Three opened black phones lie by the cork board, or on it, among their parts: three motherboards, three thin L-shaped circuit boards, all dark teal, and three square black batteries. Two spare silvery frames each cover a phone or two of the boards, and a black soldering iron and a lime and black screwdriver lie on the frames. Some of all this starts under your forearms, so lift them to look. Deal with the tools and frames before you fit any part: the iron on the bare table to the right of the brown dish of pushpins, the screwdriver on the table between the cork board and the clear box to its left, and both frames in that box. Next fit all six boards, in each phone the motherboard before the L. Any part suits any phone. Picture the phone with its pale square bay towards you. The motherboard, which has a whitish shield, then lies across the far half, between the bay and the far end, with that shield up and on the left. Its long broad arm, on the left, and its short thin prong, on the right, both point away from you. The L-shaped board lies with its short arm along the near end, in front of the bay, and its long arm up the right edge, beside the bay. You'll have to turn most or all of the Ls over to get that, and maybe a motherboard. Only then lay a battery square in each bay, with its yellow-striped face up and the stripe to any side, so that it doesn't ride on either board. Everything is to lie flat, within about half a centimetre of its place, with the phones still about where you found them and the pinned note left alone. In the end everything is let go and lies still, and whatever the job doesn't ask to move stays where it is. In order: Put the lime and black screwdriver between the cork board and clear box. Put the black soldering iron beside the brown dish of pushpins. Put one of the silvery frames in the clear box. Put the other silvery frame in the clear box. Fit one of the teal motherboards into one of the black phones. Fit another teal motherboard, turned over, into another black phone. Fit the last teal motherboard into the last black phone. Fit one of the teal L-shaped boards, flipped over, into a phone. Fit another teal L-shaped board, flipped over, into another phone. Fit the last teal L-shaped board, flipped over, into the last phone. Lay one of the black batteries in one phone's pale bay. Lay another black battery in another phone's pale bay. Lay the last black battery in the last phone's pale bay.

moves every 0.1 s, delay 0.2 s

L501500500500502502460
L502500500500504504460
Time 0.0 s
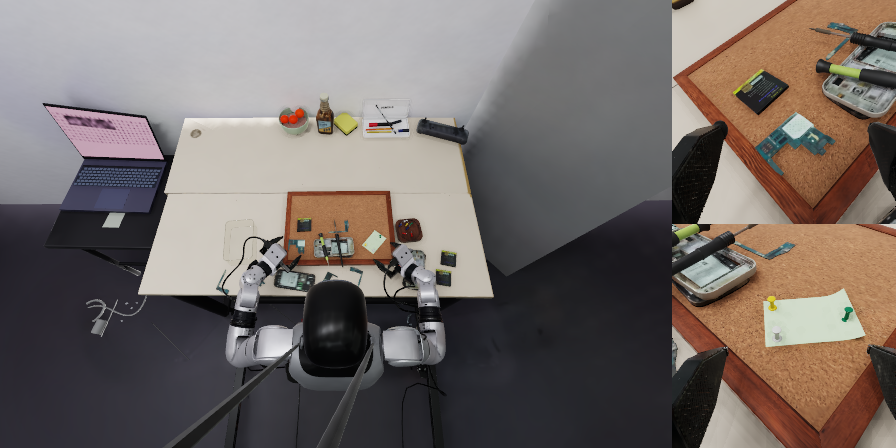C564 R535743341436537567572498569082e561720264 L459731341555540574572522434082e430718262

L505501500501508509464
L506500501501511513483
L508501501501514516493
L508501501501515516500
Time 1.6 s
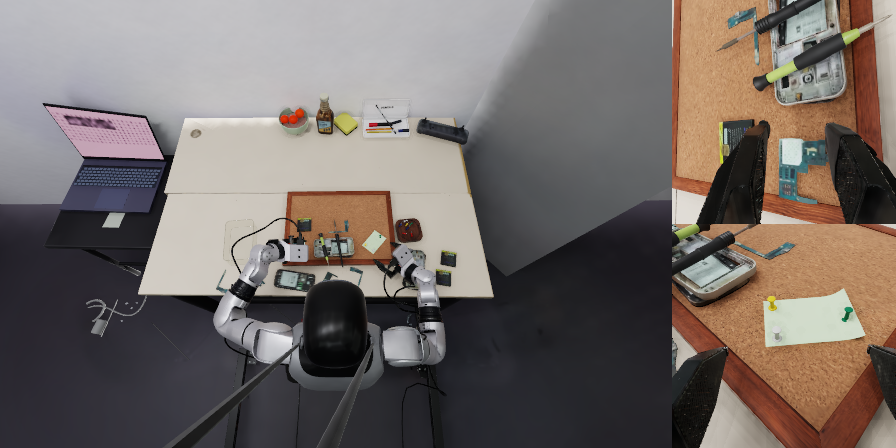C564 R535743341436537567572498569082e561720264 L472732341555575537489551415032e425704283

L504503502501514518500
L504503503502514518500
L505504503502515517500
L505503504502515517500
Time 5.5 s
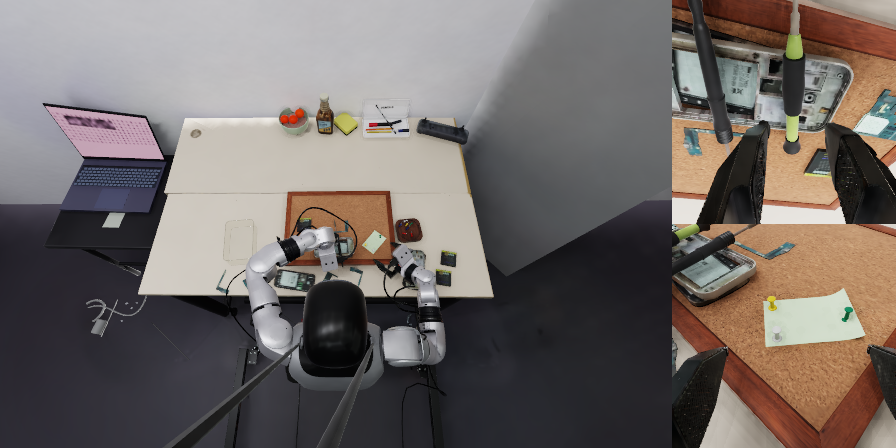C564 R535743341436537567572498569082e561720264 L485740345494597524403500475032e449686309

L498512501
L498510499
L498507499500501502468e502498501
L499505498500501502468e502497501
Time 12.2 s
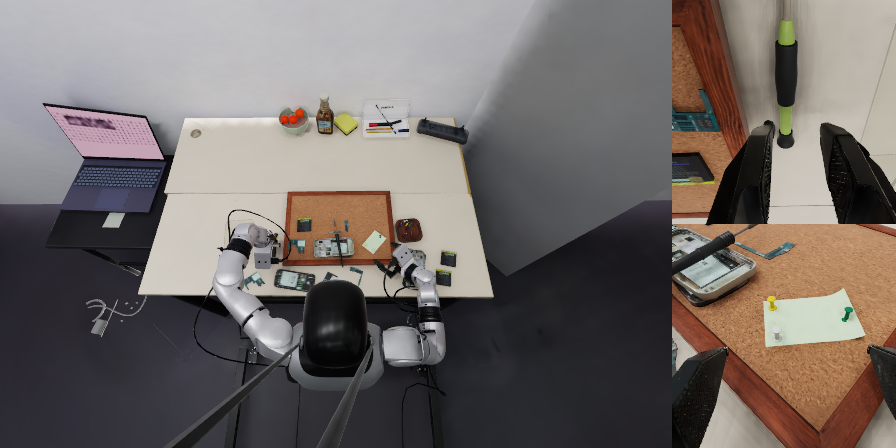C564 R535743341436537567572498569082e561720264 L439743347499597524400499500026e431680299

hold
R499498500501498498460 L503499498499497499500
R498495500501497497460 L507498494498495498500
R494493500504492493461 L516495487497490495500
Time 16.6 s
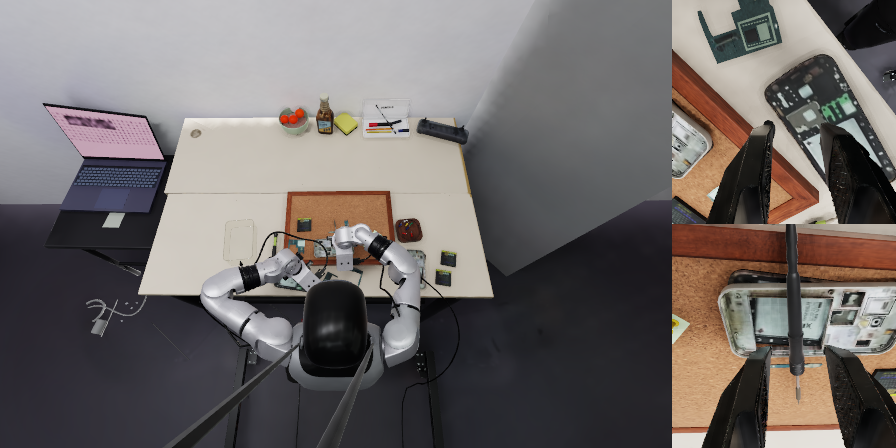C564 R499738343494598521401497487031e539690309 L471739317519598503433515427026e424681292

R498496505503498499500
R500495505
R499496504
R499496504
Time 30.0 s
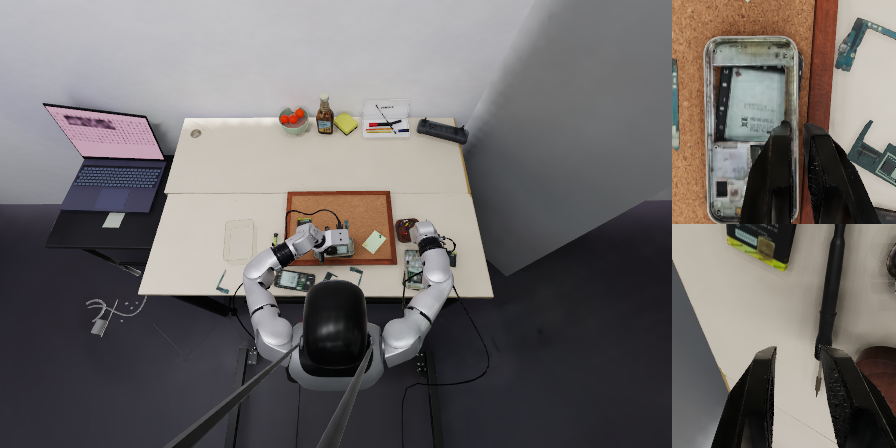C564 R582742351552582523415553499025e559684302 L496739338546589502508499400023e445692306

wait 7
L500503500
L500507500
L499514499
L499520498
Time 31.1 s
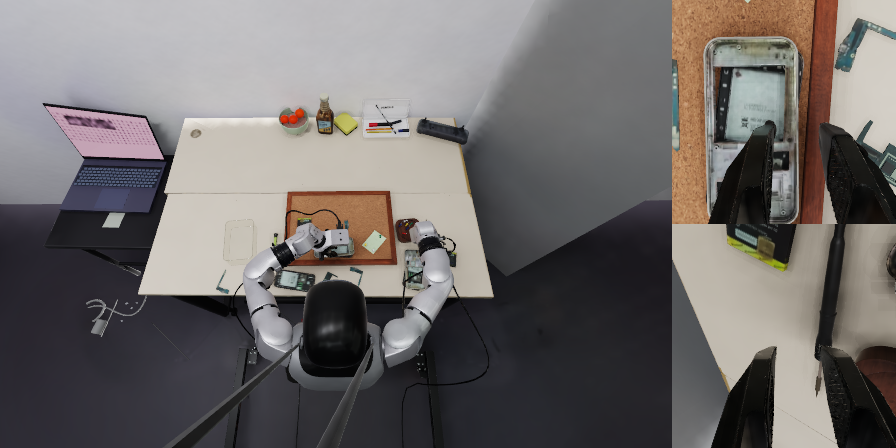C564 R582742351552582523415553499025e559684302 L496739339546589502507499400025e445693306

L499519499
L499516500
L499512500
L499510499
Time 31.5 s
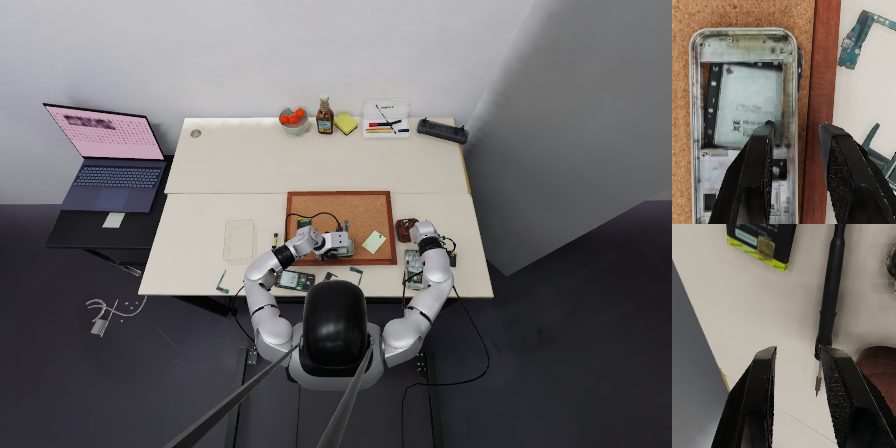C564 R582742351552582523415553499025e559684302 L496744338547588502508498400025e445695306

L500507499500500501475
L499505498500500501475
L499504498500500501487
L499504498
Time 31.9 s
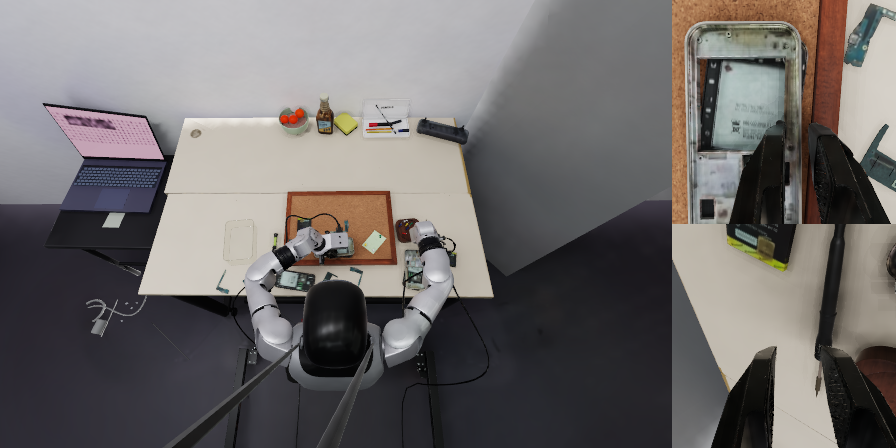C564 R582742351552582523415553499025e559684302 L496745338547588502508498400001e445696306

L499504498
L499504498
L499499498
L499493499
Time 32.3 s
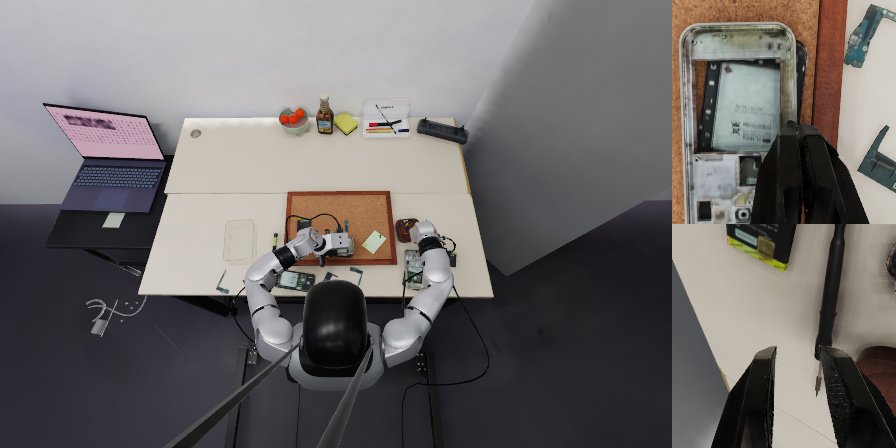C564 R582742351552582523415553499025e559684302 L496745338547588502508499400001e445696306

L499484499
L499476500
L502479501
L503487500
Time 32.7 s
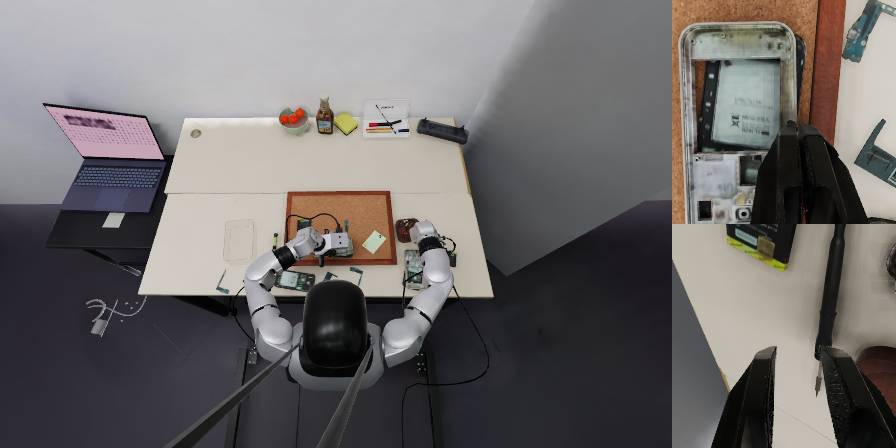C564 R582742351552582523415553499025e559684302 L495743338544590503509499400001e445695306

L503493500
L503494501
L503494501
L503494501
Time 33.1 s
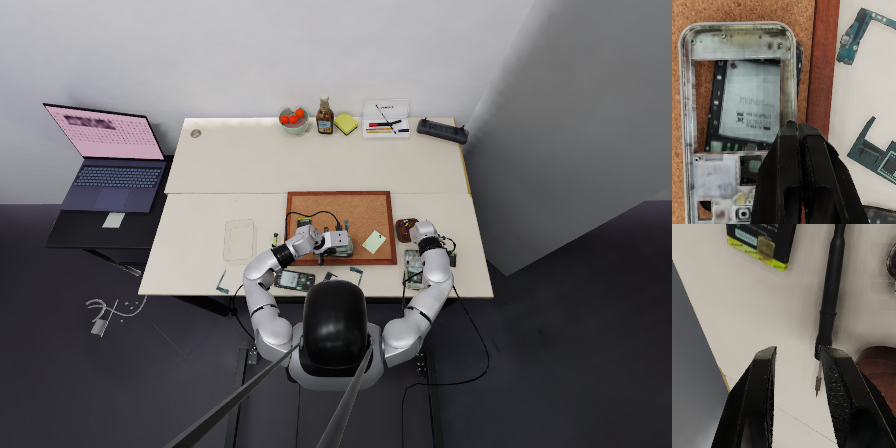C564 R582742351552582523415553499025e559684302 L495741338544590502509498400001e445693306

L502495501
L501497501
hold
hold
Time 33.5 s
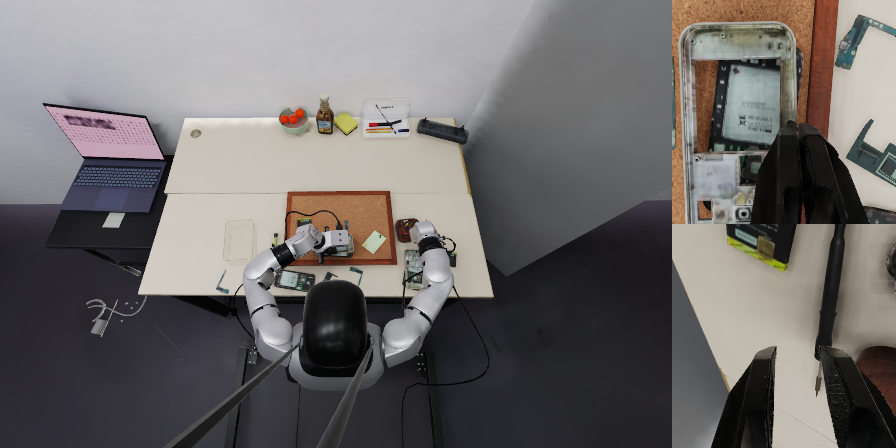C564 R582742351552582523415553499025e559684302 L496740338545589502508498400001e445692306

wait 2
R501496499501502501500 L495499501500497500500
R501492497502503502500 L490498502500495500500
R500491495503508505500 L480496502499488500500
R498491494504511507500 L472496503499484501500
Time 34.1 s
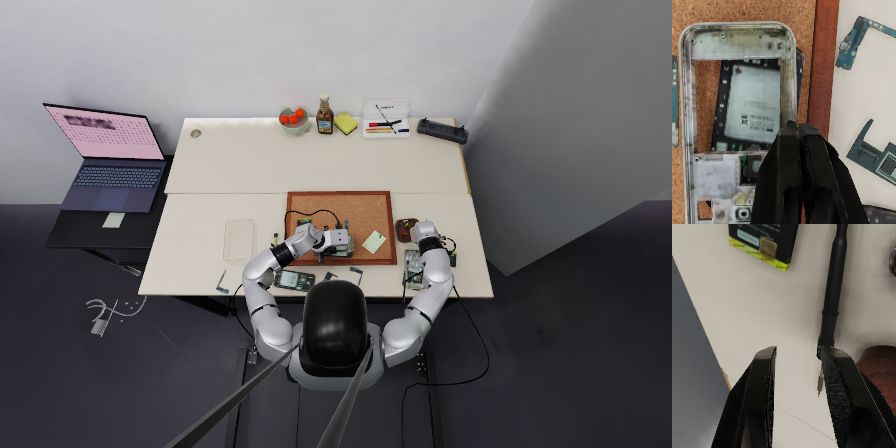C564 R583740350552582523415553502025e560684302 L494739339546589504510499401001e443692306

R498496494505516510500 L466495503499480501500
R499499493505519511500 L464494504499478501500
R498501494506520512500 L463493504499477500500
R500500494507520512500 L462493505500477501500
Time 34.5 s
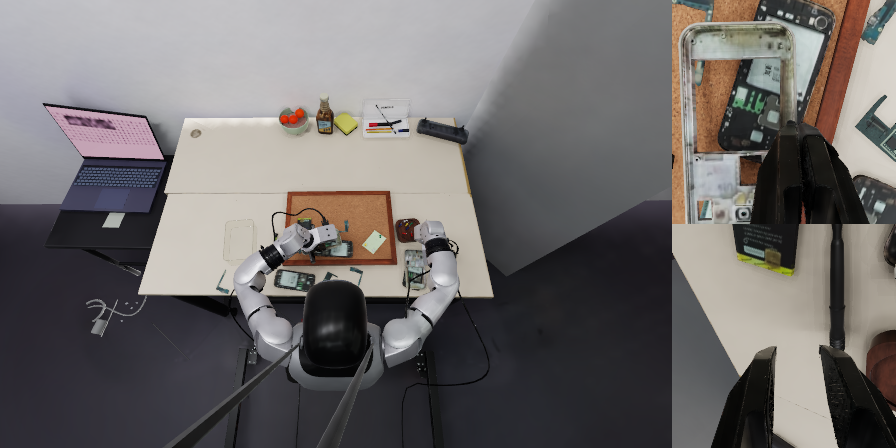C564 R583738348548585520413545519025e562683300 L483737341543589513532499405001e437692303

R499500494507520512500 L461493505500478501500
R498500495507520512500 L461493505499478501500
R497500495507520513500 L460493505499477501500
R497500495507521513500 L460494505499476501500
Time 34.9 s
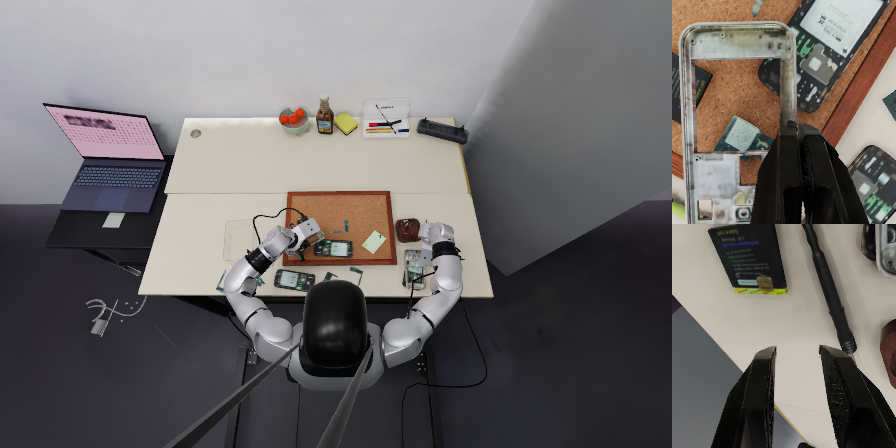C564 R583738346542589515416532544025e565684297 L470734344537590524557499418001e432692299

R496500496507520513500 L458496505499476501500
R496500497508520513500 L458498505499476501500
R497499496508520512500 L457501505499476501500
R497499496508520512500 L457503505499476501500
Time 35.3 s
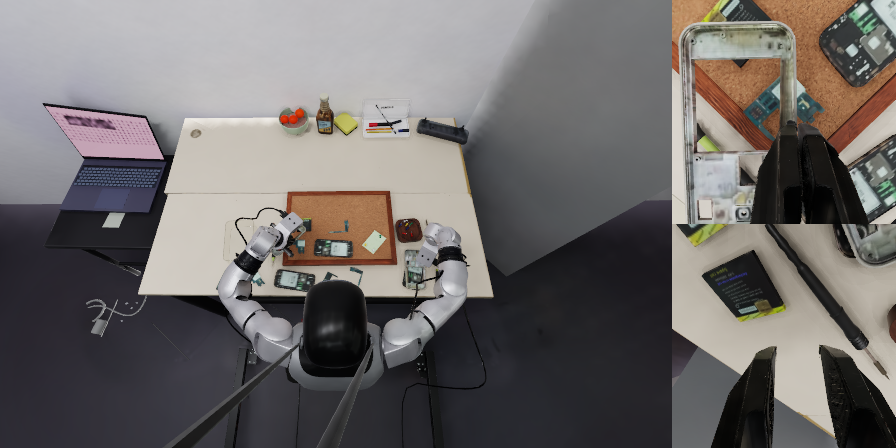C564 R584739343533593513428516568025e568686294 L455731347527590534579500438001e429692296

R496498497508520513500 L456504505499476502500e494497494
R496498497508520513500 L455505504499476502500e495496495
R497498497508521513500 L458506503498476501500
R497498497508521512500 L460505505499477500500
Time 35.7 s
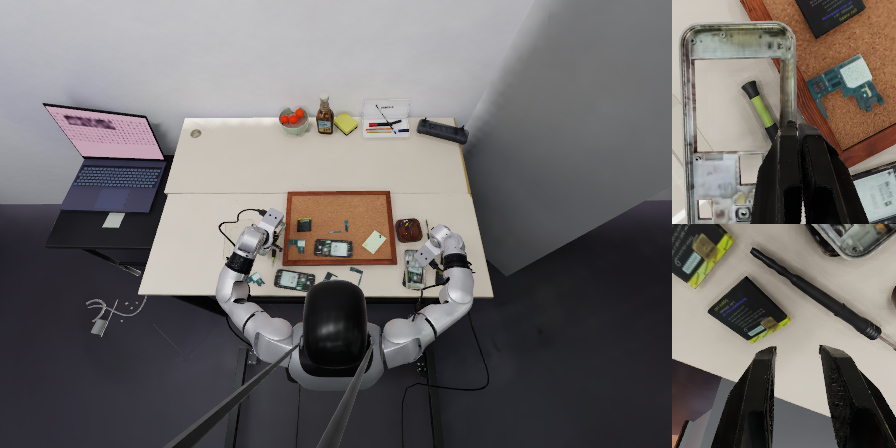C564 R584739341526595514443503582025e571686290 L442731349516590540592501460001e428692294

R497498497508521512500 L457506503498476501500
R497497497508520512500 L456505503498476502500
R497497497508520513500 L458505504498477503500
R498497498508520513500 L460506503498479503500
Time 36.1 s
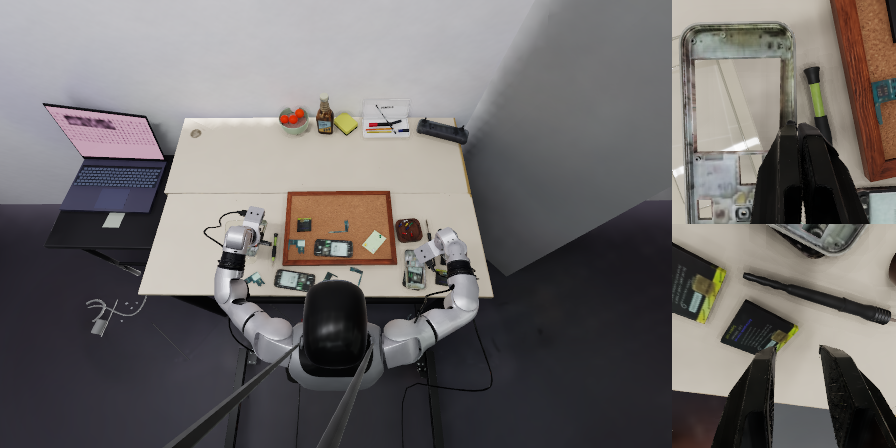C564 R584739339518597517466490593025e573687286 L429732352506590542599500486001e428691295

R498497498508520513500 L469507501498485503500
R498496498508521512500 L476507499498489503500
R498496498509521512500 L487506498498495503500
R498496498509521512500 L493505498498498503500e498495499
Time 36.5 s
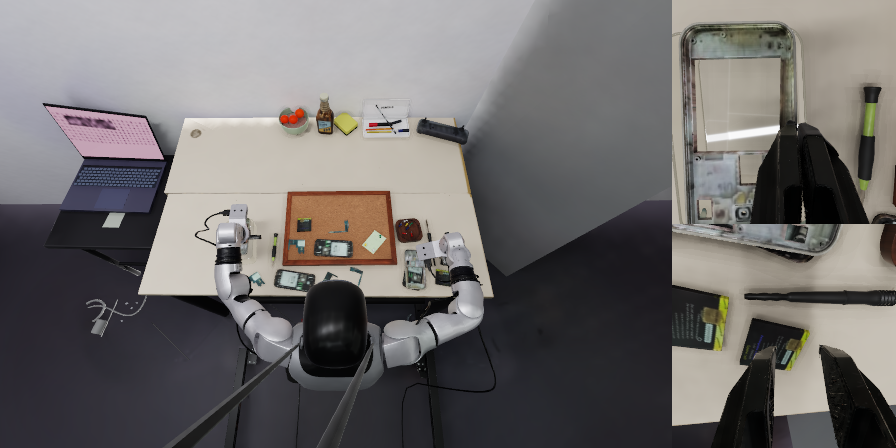C564 R584739337510597521491480598025e575687281 L419733354497591542600500507001e429690297

R499496498509521512500 L496504498498500503500e497495498
R499495498509521512500 L499504497
R499495498508520512500 L499505497
R499495498508520512500 L497503497
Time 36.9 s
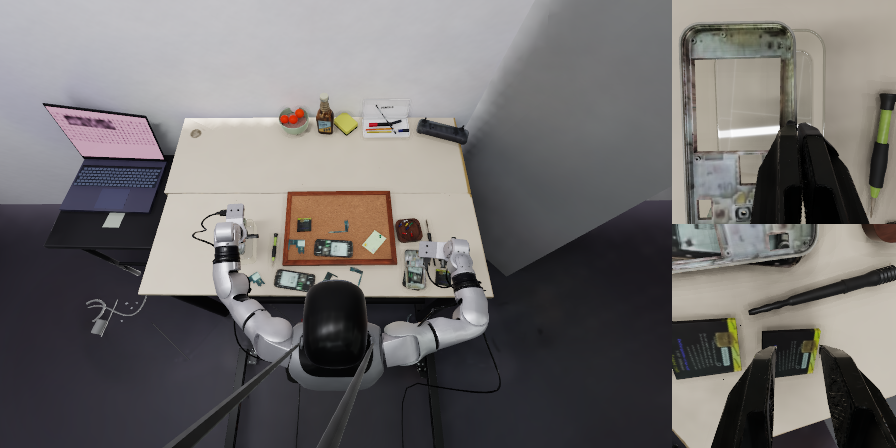C564 R584739335504596527519472594025e577686277 L418733354495591542600502508001e429688297

R500495499509521512500 L497503497
R501495498509521511500 L498502498
R500494498509521511500 L498501499
R500494499508520511500
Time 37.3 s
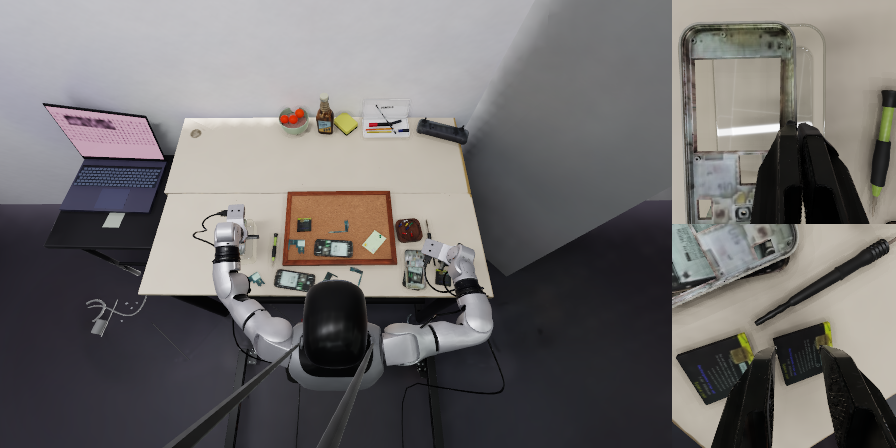C564 R584739333500594535545469584025e578685273 L418734353494591541600503508001e429688297

R500494499508520511500e502503488
R501494499509521511500e502504488
R500493499509521511500
R498492500510521511500
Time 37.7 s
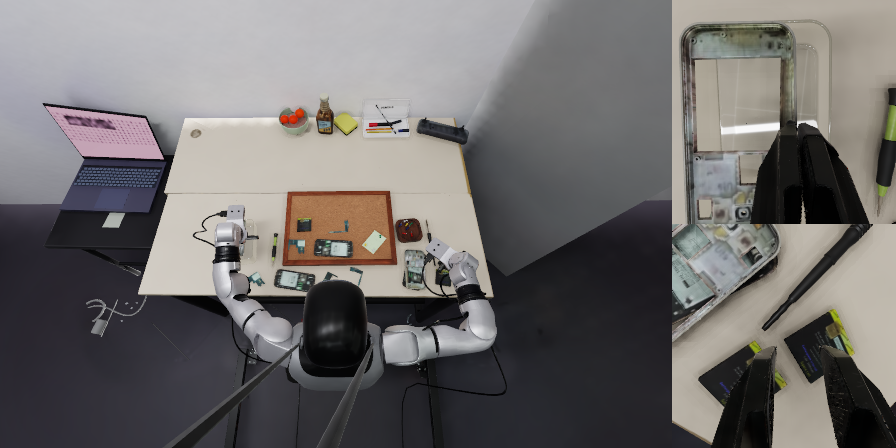C564 R584740331498590543570471565025e579685269 L417734353493591540600504508001e429688297

R495494498509520511500
R491496496508520511500 Le497495498
R486496496508520511500 Le497495497
R484498494508521511500
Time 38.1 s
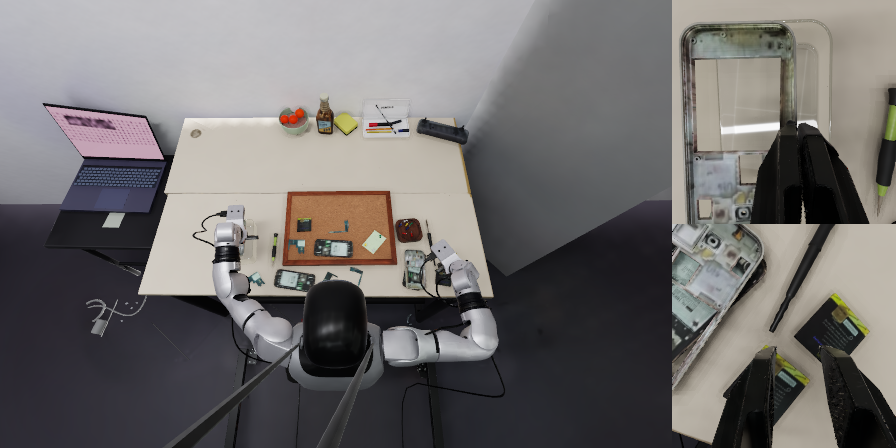C564 R583740329499587550586475545025e579688265 L417734353493591541600504508001e429688297

R483499492508521511500 L503503499
R484499491507520510500 L501501499
R486498491506519509500
R488499491505517508500
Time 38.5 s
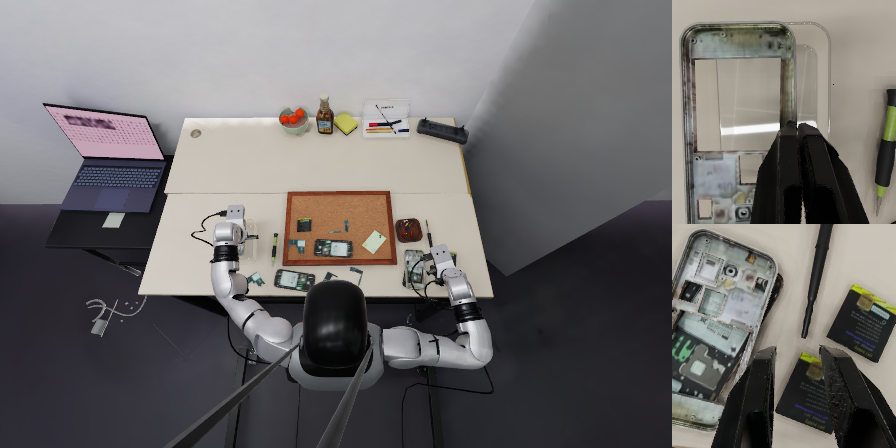C564 R577741327501582557597485520025e577696260 L417734353493591541600504508001e428687296

R492500491503514506500
R494500492503511504500
R495500493502509503500
R493500494503508503500
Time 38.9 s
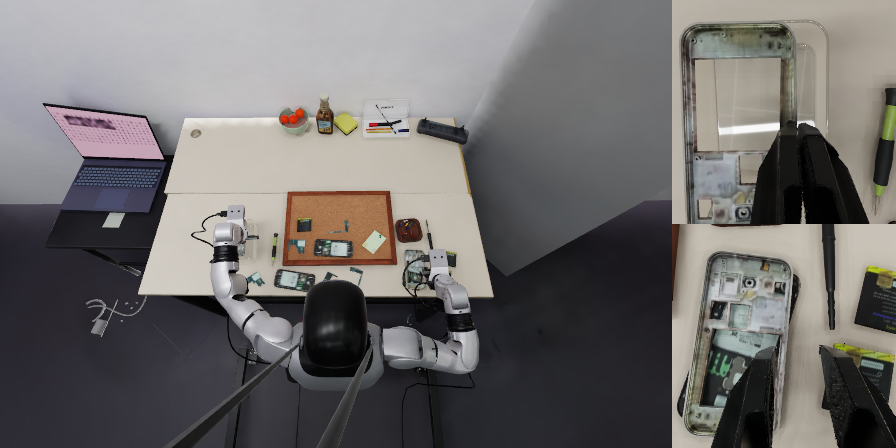C564 R573741325505579561600493501025e573705258 L417734353494591541600503508001e428687296

R494501493502508504500
R496499495502506503500
R497500494501506502500e499501492
R496500494502506502500e499500491 Le498495498
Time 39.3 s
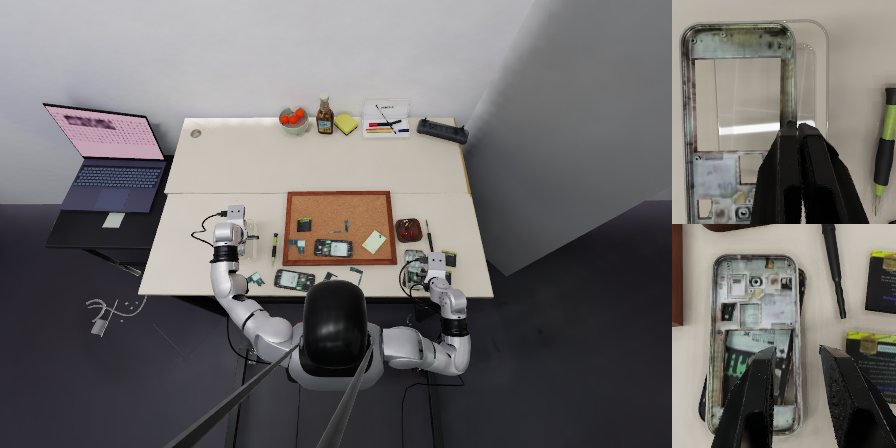C564 R571742324508578563600498491025e571710256 L417734353494591541600503508001e428687296

R495500496502504502500 Le498495498
R496500498
R499500498
R499501497
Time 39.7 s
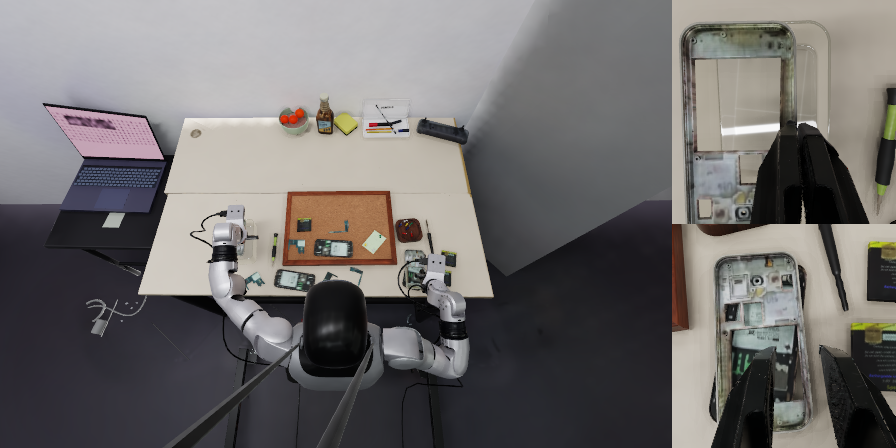C564 R570741323509576564599499486025e570710255 L418734353494591541600504508001e428686296

R499501497
R499501497
R499500498
hold
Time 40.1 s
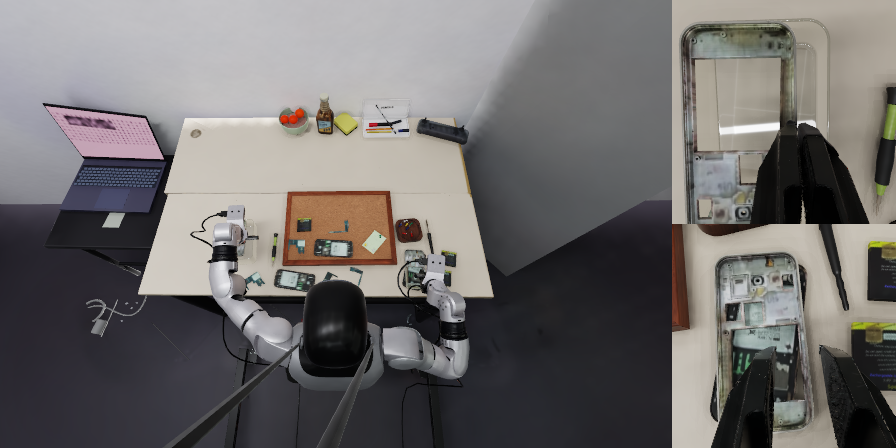C564 R569742323509576564599499487025e570710254 L417734353493591540600503508001e428686296

hold
hold
hold
L498503501501499500500
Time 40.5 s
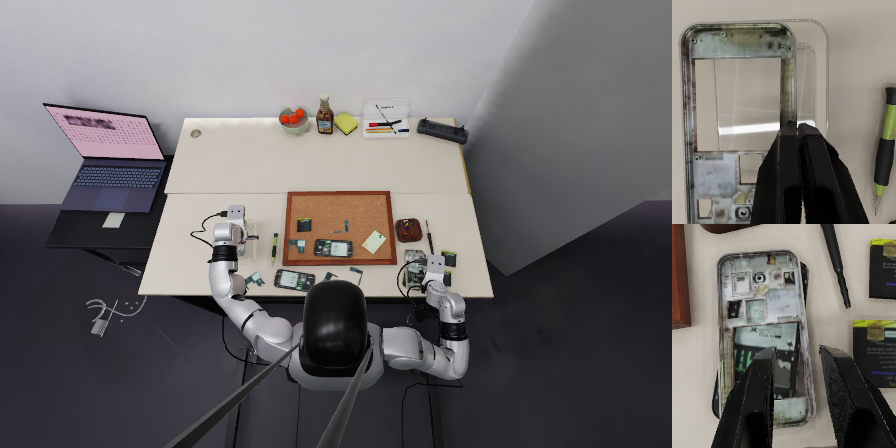C564 R569741322509576564599500487025e570710254 L417734353494591541600503508001e428686296

L496506501
L496515502
L497524500
L498521499
L499519498
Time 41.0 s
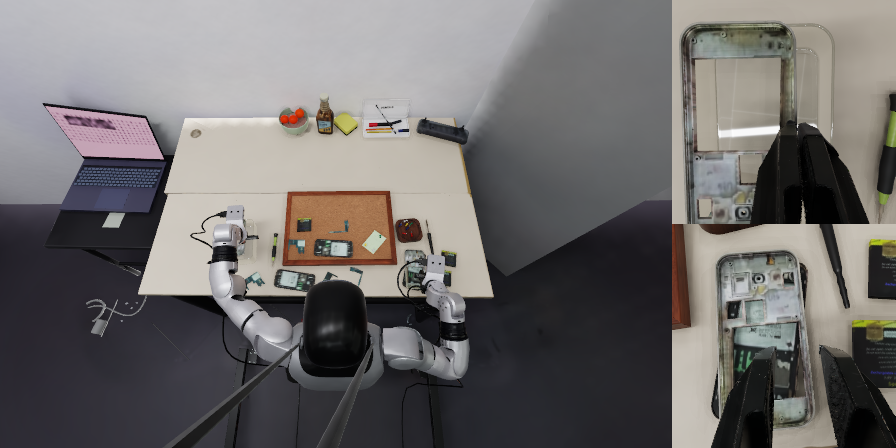C564 R569741322509576564599500486025e570710254 L416737354493590542600503510001e428687296

L500519497
L500521497
L500517499
L500514499
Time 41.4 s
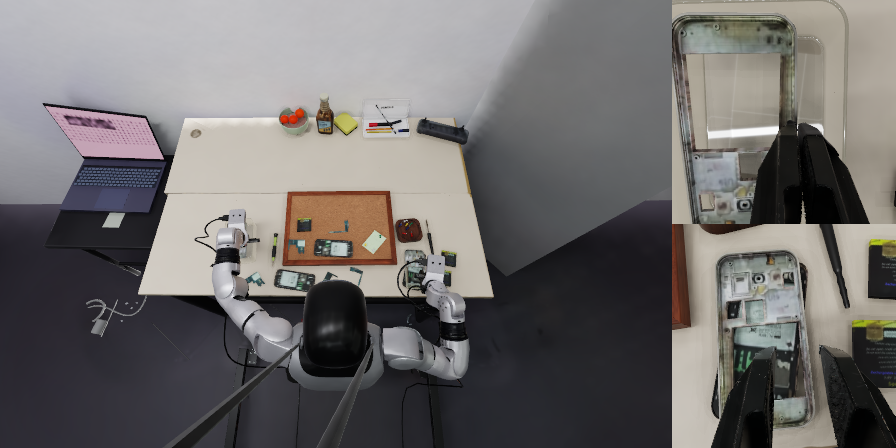C564 R569741322509576564599500486025e570710254 L416743354494591542600503510001e429690296

L500513498
L499512498
L499511498
L499511498
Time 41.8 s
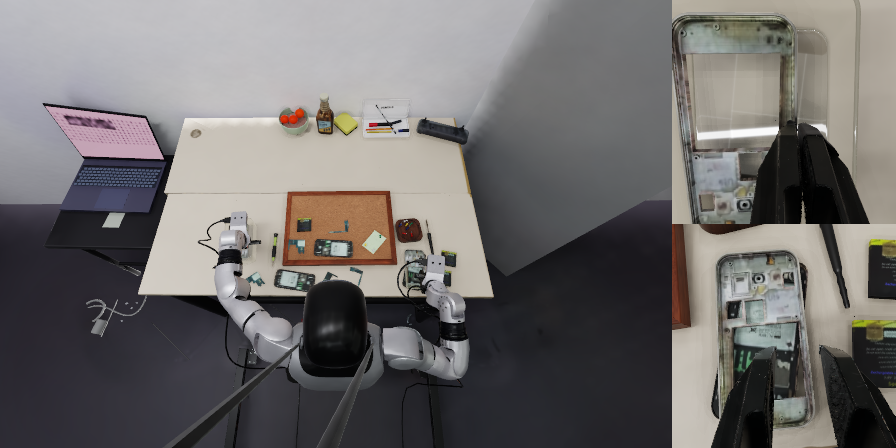C564 R569741322509576564599500486025e570710254 L416746354494590542599503510001e429692296

L500510497
L500508497
L501506497
L501506497
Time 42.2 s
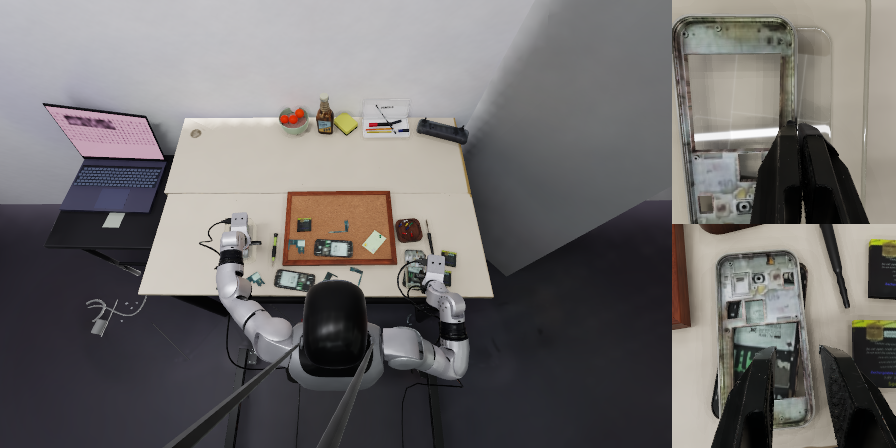C564 R569741322509576564599500486025e570710254 L416748354493590543599503510001e430692296

L501506497
L501506497
L500504497
L500503497
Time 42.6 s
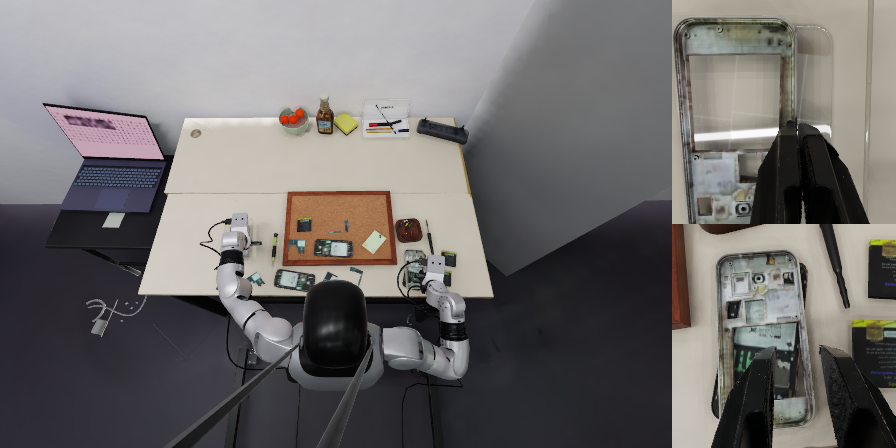C564 R569741322509576564599500486025e570710254 L416749354493590543600503509001e430693296

L500502498
hold
hold
hold
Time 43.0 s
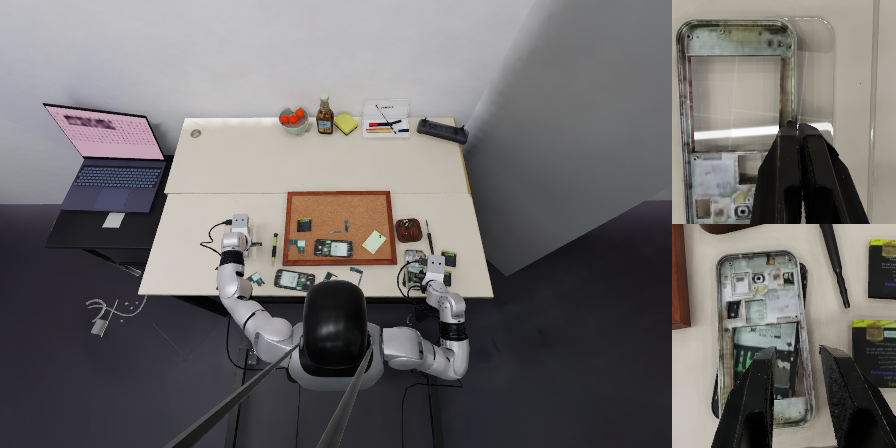C564 R569741322509576564599500486025e570710254 L416749354493591542600503509001e430693296

L500500500500499500514
L500500500500499500511
L501499501501500499507
L501498502
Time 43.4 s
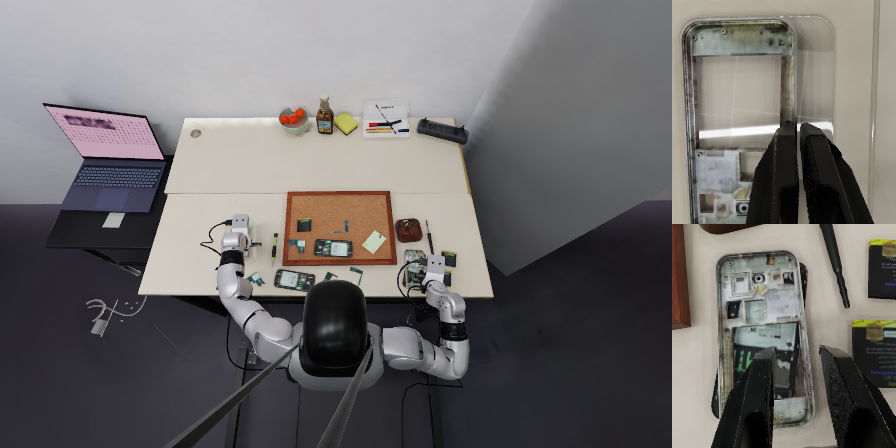C564 R569741322509576564599500486025e570710254 L416750353493591541599504509011e430693296

L501498502
L500498502
L500495501
L500493501
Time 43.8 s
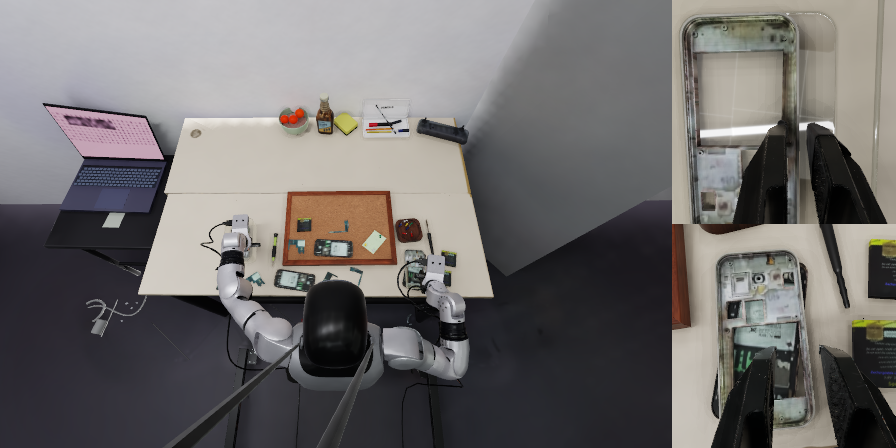C564 R569741322509576564599500486025e570710254 L416750353493591541599503509011e430693296

L500484500
L500477500
L500470501
L502470500
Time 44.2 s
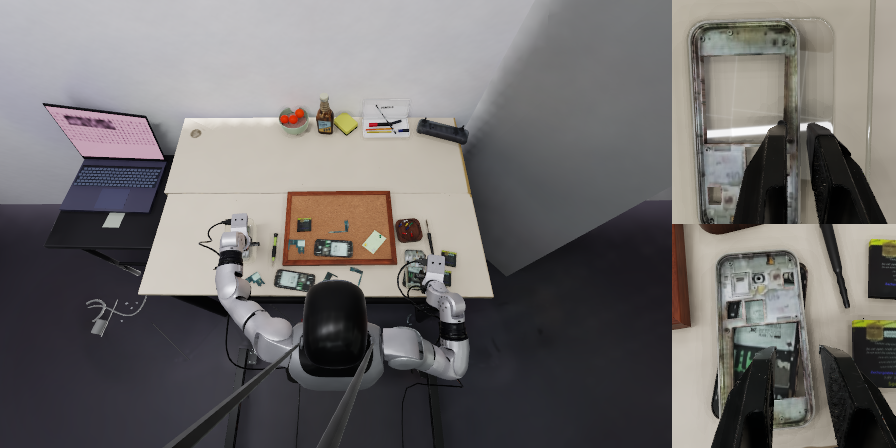C564 R569741322509576564599500486025e570710254 L416744354493591542599503510011e429690296

L502473499
L502476500
L502486500
L501493500
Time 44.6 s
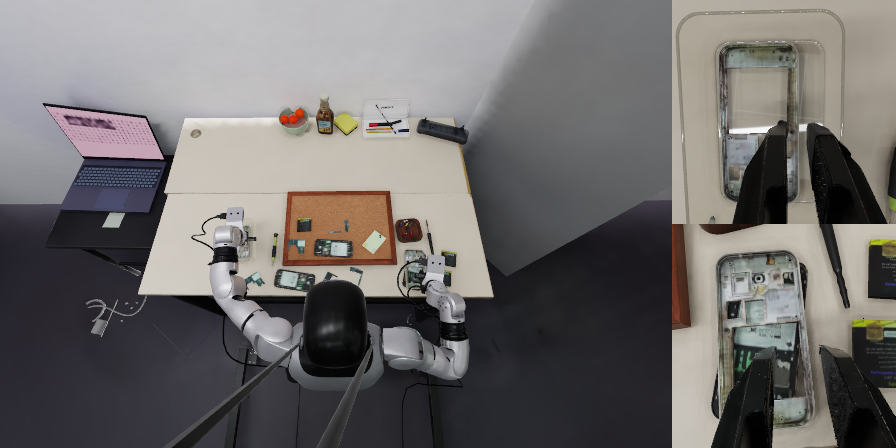C564 R569741322509576564599500486025e570710254 L416735354493590542600503509011e428687296

hold
hold
hold
hold
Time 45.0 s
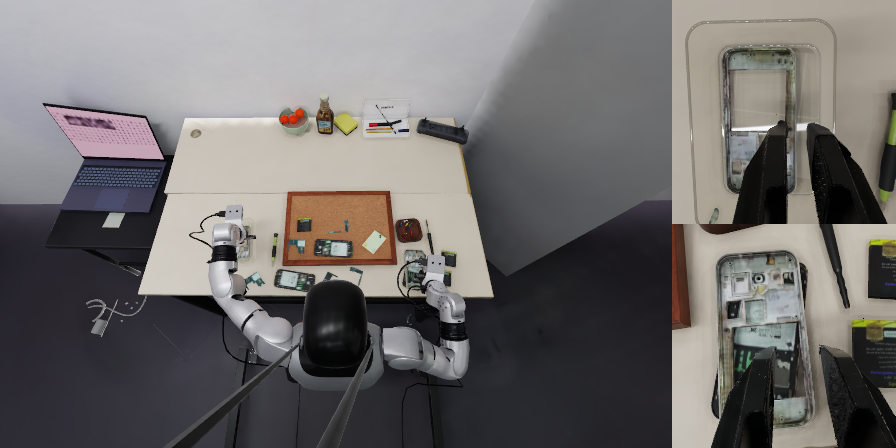C564 R569741322509576564599500486025e570710254 L416734354493591542600503509011e428686296

hold
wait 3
R502504502500498500500
R503508505499496500500
R507514508499493500500
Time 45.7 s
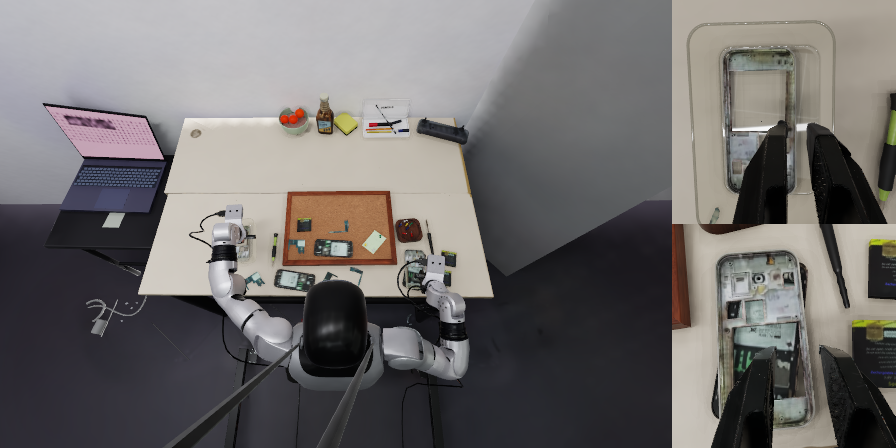C564 R569742323507576564599501487025e570710254 L416734354493591542600503509011e428685296

R508518510499491499500
R508518509500494499500
R506517506500497499500
R503510504
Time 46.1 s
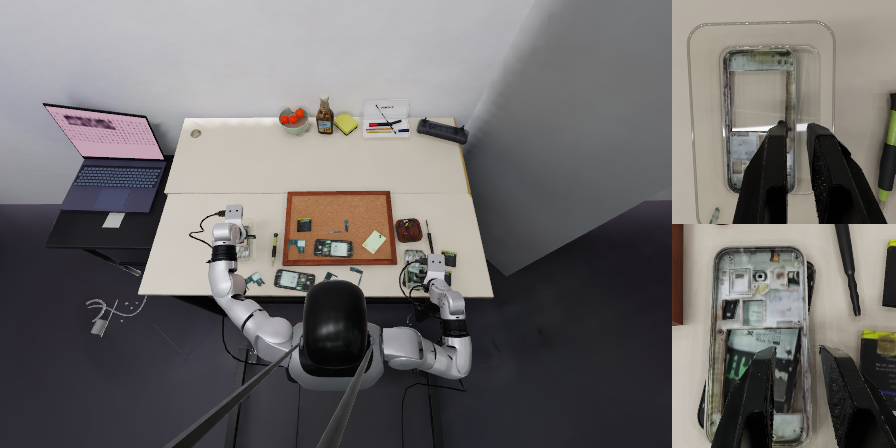C564 R571747325502578563600501496025e571708255 L416734354493591542600503509011e428685296

R502506503
R501502502501499499474
R501501502501500499474
R501500502501500499486
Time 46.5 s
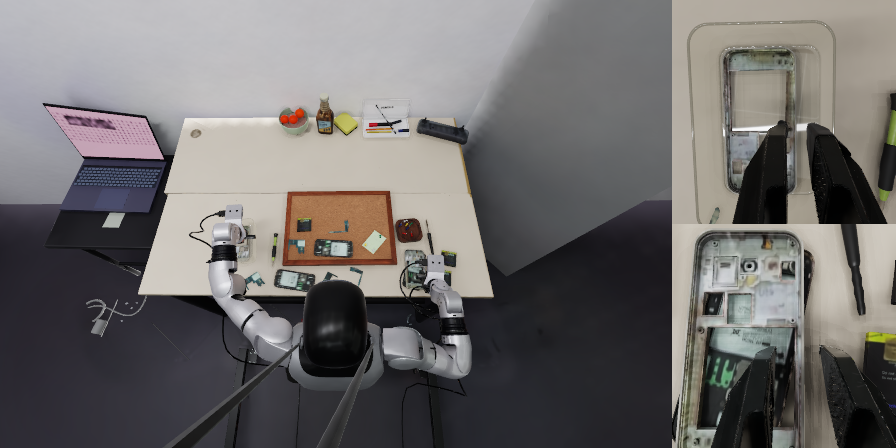C564 R571750325501577563600501497014e571708255 L416734354493591542599503510011e428685296

hold
hold
hold
R502494501
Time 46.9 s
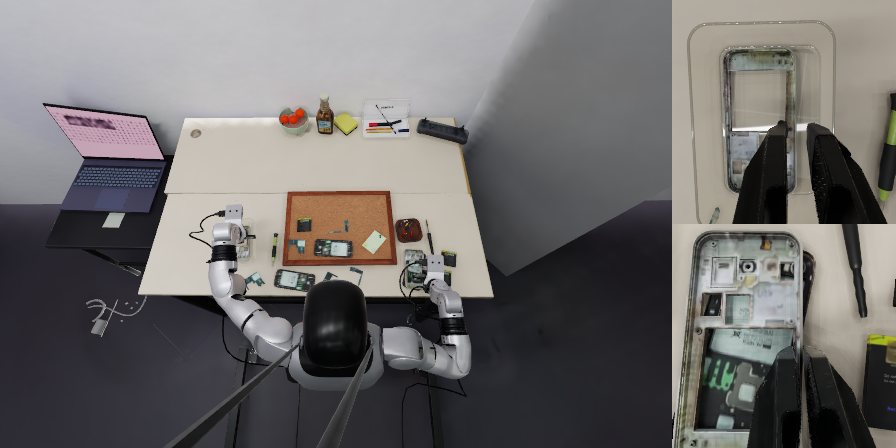C564 R571750326501577564600501497005e571708255 L416734354493591542599503510011e428685296

R502489501
R501480500
R498473502
R498479501
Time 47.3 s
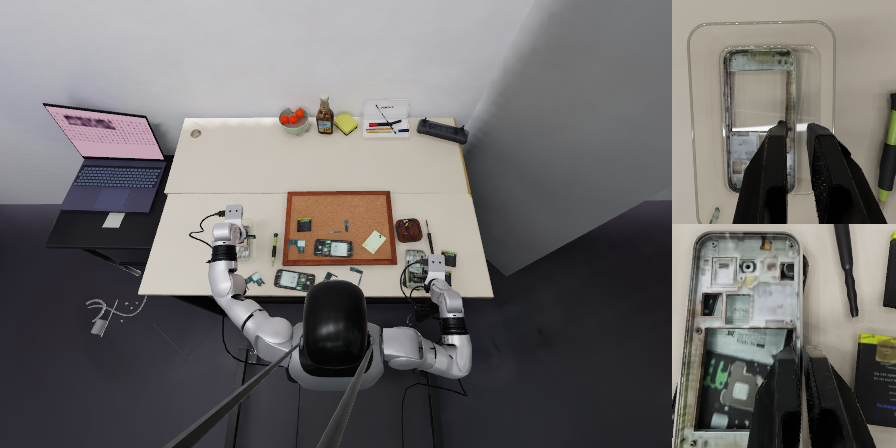C564 R572747326503577563600500496005e572708255 L416734354493591542599503510011e428685296

R498489501
R499496500
R500497501
R500497501
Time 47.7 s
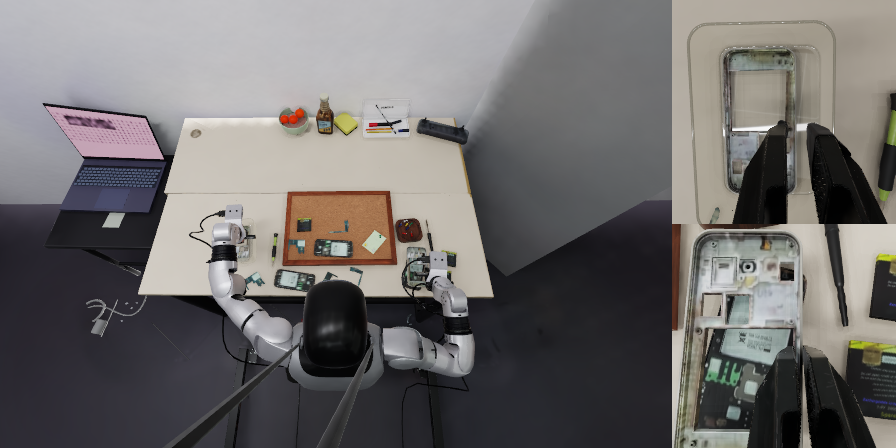C564 R572744326502577563600500496005e572707256 L416734354493591542599503510011e428685296

R500497501
R500498501
hold
hold
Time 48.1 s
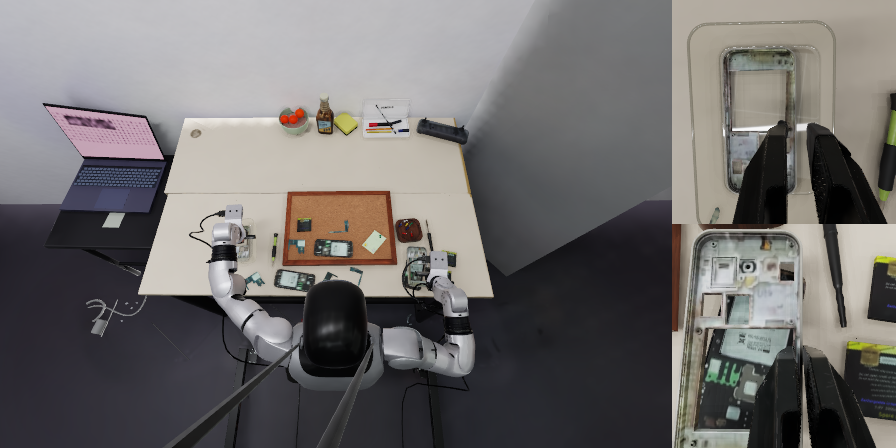C564 R572743326502577564600500496005e573707256 L416734354493591542599503510011e428685296

hold
R494498502500497500496 L502500499500502500515
R489498504500494500496 L504500498500505500515
R476497506499487500496 L510499497500512500509
R466497508499483500496 L515501496499518500500
